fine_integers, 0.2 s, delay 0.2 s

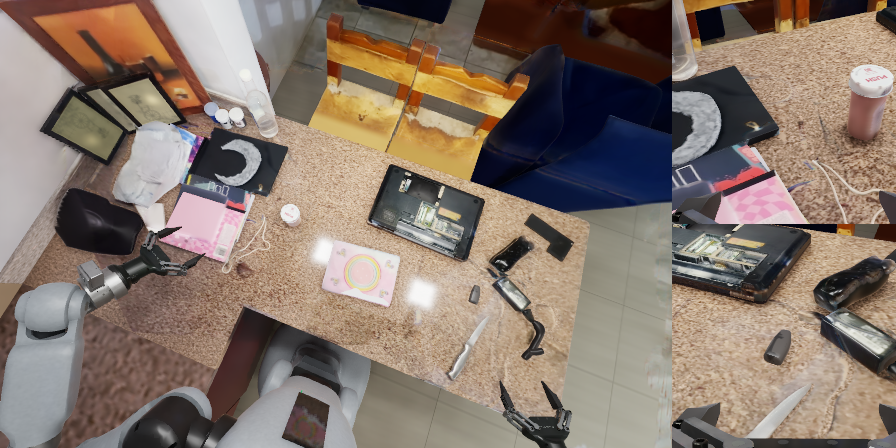R 293 -467 154, 75 30 -59, 36 -93 -2, 102. L 308 451 172, 76 -32 -56, -40 -92 -1, 102. Camera 322 36 916, 22 9 -97, 37 -93 0
29280,-46668,15383,-26059,-4656,-13134,10180,30849,45109,17174,25710,-5440,13701,10180

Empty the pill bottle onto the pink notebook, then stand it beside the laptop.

29280,-46668,15383,-26059,-4656,-13134,10180,33031,41961,15224,25203,-5240,14546,10180
